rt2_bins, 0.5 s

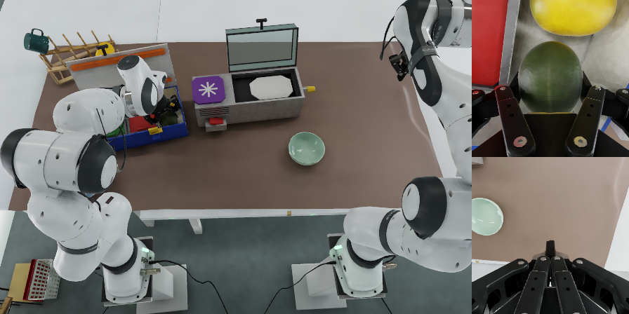R 418 -476 376, 0 -1 -100, 9 -100 1, 0. L 486 270 55, 3 -18 -98, 47 -87 17, 62. Camera -230 27 1163, 44 -1 -90, -2 -100 0

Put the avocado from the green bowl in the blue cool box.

0 128 128 128 128 128 128 255 128 128 128 127 129 128 30
